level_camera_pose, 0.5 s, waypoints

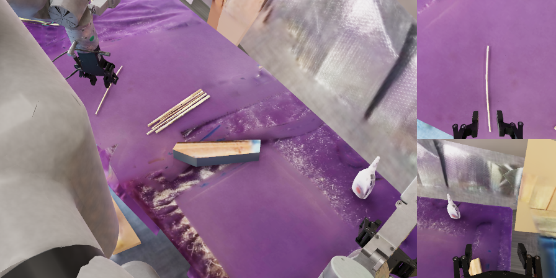R 288 729 361, 57 59 58, 70 2 -71, 70. L -255 882 857, 4 99 15, 96 0 -27, 28. Camera 940, 0 79 61, 100 0 0
R572682340557559558570502429070 L436720464504599515596500473028

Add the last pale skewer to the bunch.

L439730470504599515596500473016
